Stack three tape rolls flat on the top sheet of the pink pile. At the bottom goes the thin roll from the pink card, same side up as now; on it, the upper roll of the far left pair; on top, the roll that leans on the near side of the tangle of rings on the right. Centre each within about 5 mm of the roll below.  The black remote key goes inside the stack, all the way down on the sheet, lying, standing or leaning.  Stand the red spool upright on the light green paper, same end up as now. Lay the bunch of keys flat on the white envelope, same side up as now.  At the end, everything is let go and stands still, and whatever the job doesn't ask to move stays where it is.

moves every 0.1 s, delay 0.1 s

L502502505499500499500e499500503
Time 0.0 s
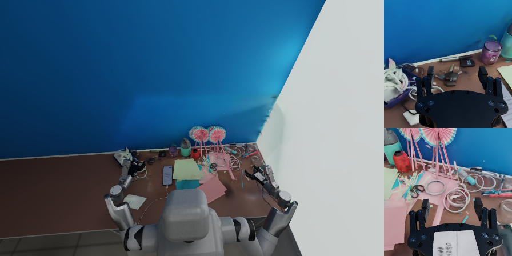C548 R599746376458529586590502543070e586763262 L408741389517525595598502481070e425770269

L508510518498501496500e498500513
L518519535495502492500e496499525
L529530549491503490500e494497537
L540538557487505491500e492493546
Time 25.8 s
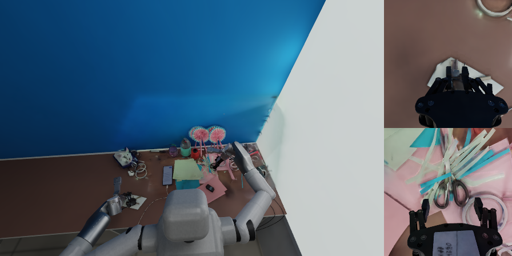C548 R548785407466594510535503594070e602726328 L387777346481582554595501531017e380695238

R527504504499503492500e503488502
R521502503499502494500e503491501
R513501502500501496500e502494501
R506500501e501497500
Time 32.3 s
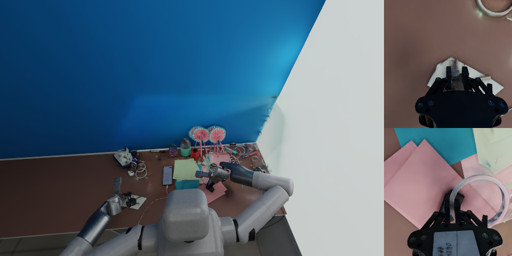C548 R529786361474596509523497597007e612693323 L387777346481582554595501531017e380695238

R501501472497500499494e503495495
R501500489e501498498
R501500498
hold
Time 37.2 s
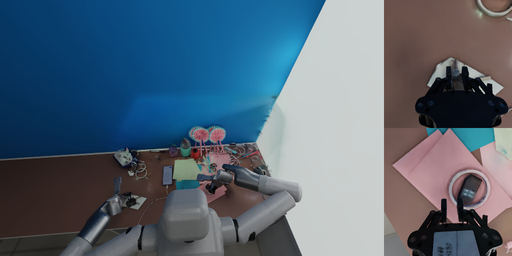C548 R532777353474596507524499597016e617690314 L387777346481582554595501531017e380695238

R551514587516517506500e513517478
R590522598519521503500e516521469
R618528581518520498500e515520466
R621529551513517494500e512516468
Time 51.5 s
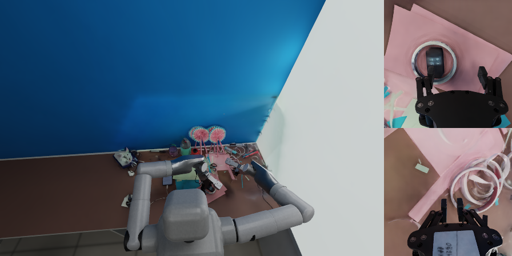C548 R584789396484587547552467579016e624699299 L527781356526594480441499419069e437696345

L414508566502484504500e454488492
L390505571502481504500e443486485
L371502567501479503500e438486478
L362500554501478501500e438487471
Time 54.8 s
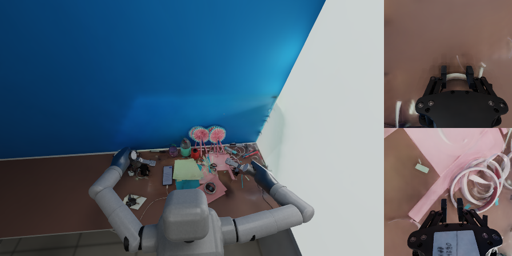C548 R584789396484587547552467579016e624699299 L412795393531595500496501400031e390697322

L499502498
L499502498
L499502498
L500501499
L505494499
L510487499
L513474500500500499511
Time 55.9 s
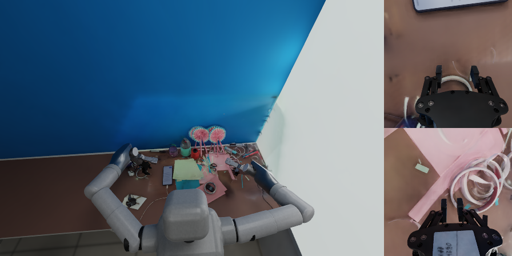C548 R584789396484587547552467579016e624699299 L418782391530595499496500400050e389690320

L517458501501500499516
L510474502501500500510
L505489502
L502499500
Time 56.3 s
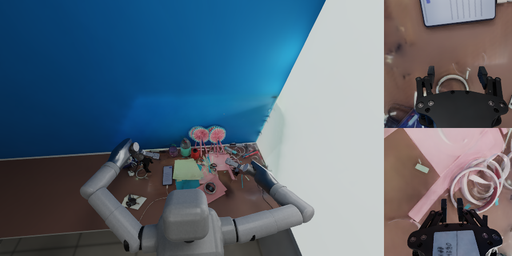C548 R584789396484587547552467579016e624699299 L423770392531595500496501400069e388684318

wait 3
R500503502499499504500
R499505504498499507500
R502507504498500506500
R501506502499499505500
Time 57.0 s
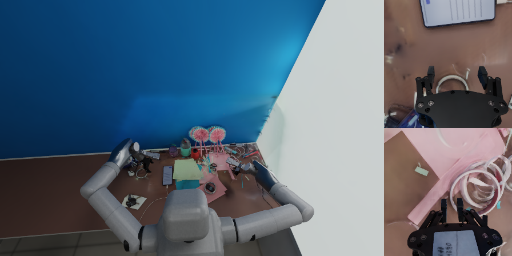C548 R584790398478586546553471579016e624699300 L423770392530595499496501400069e389684318

R500507501
R500507501
R498506502
R499505502
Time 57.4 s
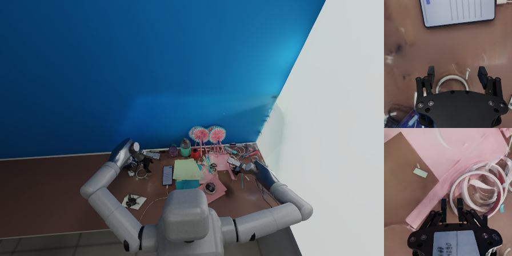C548 R584792399474585546554473580016e623699301 L423770392531595499496501400069e389684318

R499505501
R499504500
R499504501
R499505502
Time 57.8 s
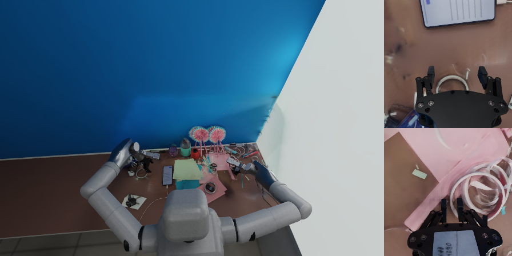C548 R584793399474585546554473580016e623699303 L423770392531595499496501400069e389684318

R498506502
R498506501
R499505501
R499505501
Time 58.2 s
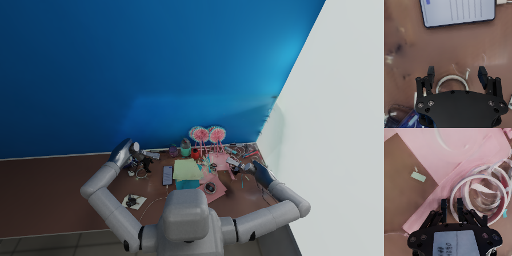C548 R583794400474585546554473580016e622699304 L423770392531595499496501400069e389684318

R499504501
R499503500499500500484
R500503500499500500484
R500502499499500500493
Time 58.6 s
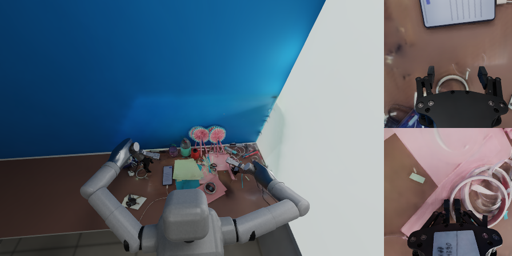C548 R583795401474585546554473580006e622699305 L423770392531595499496501400069e389684318

R499502499
R499502499
R499502499
R500502499
R500502499
R499502499
R499502498
R500497497
R500493496
R500482498
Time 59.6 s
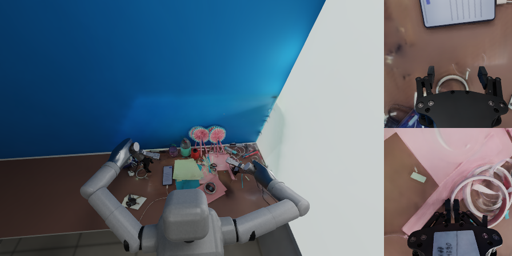C548 R583795400475586545554474580005e622699305 L423770392531595499496501400069e389684318

R499473500
R498466502
R499465502
R499477503
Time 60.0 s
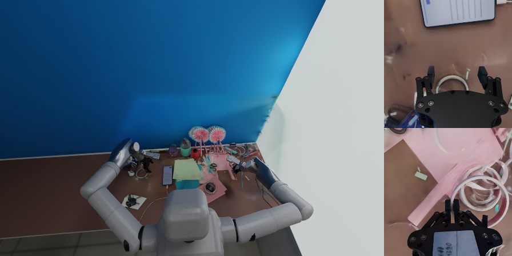C548 R583785399475586544554475581005e623698301 L423770392531595499496501400069e389684318

R499491503
hold
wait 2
R489499498e500499502
R461498491498497502496e497497508
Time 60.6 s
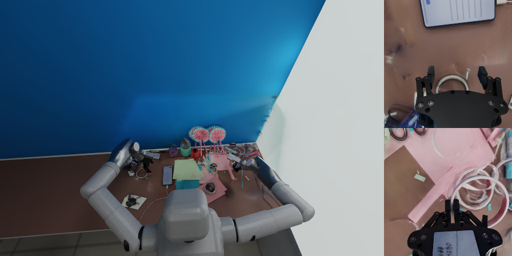C548 R582781399475586545554474580005e623698300 L423770392531595499496501400069e389684318

R427498476494493504496e494493518
R406500457491490504496e491490525
R405503436488487501496e489487527
R418505419486486497496e487486527
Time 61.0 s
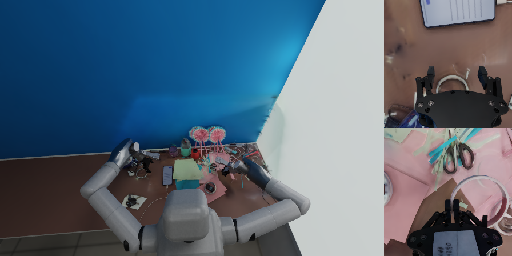C548 R554781386468588533548485586004e621695306 L423770392531595499496501400069e389684318

R439505415486486494496e487486525
R461504424489486493496e488488520
R480502451493490495496e492492512
R493501480497496498496e496497506
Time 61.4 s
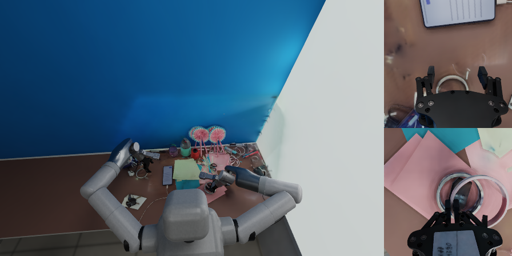C548 R532783356471595511532499595004e617690315 L423770392531595499496501400069e389684318

R499500497
hold
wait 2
R500503499
R500505499
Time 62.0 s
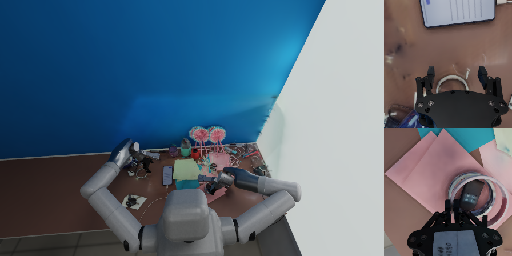C548 R532784353471595510530499595004e616690316 L423770392531595499496501400069e389684318

R500506499
R500505499
R501505500
R501506500
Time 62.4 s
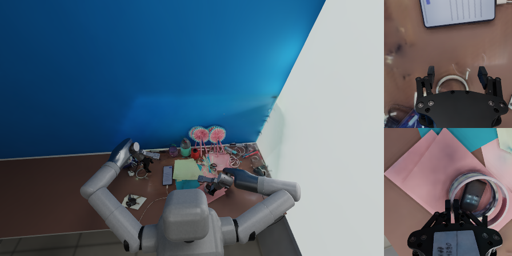C548 R531785352471595509530500595004e616690316 L423770392531595499496501400069e389684318

R501506500
R500505499
R500505500e501507501
R500505500e501508501
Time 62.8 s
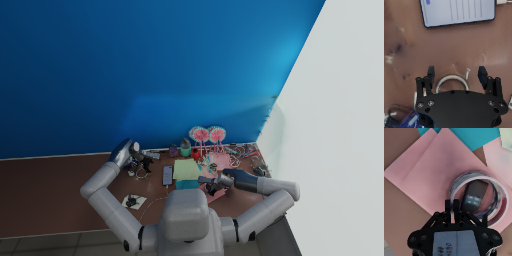C548 R532787352472595510530499595004e616691317 L423770392531595499496501400069e389684318

R500505500
R501505500
R500504501
R500503501
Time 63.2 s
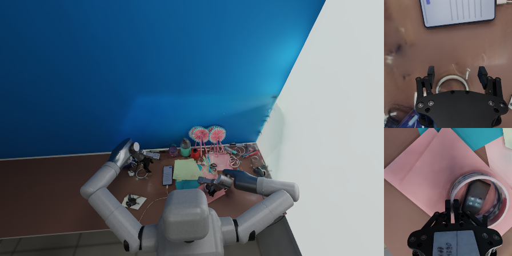C548 R532789352471595509530499595004e616693317 L423770392531595499496501400069e389684318

hold
hold
hold
R500500500499500500514
R500500500500500500514
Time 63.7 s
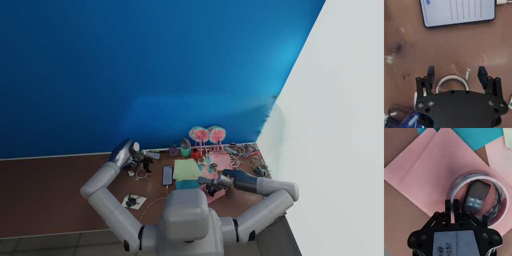C548 R532789352471595509530500595005e616693317 L423770392531595499496501400069e389684318

R501500501500500500512
hold
hold
hold
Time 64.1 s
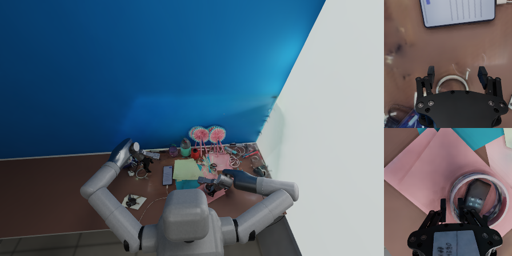C548 R532790352471595509530500595018e616693317 L423770392531595499496501400069e389684318

hold
R500495500
R500491500
R499474500500500500540
R499459500500500500540
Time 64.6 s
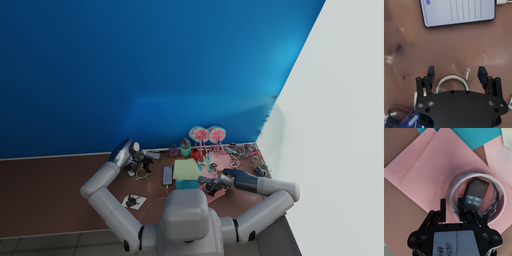C548 R532787352472596508530501595024e616692316 L423770392531595499496501400069e389684318

R498469503502500501540
R498488503502500501521
R499499500500500500510
hold
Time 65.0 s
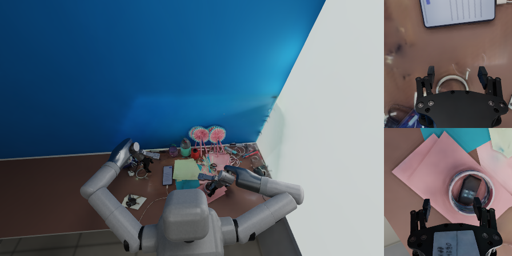C548 R532778352471595509531500595068e617690313 L423770392531595499496501400069e389684318

hold
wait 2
R498500503501500500500e499500502
R493501513504500502500e497501505
R486501526508501504500e495503510
